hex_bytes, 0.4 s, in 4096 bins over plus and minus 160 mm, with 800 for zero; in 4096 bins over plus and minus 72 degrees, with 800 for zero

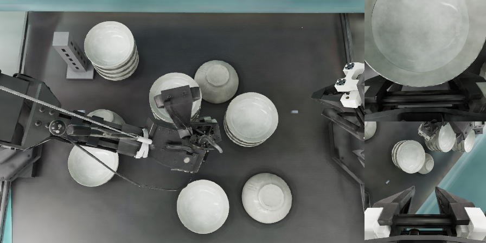R 233 525 172, -56 78 30, -62 -63 47, 37. L -10 759 190, -10 87 48, 98 -1 22, 64. Camera 799, -1 96 26, 100 1 0

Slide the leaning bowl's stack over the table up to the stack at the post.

8008008008008008006B2A43805942800800800000
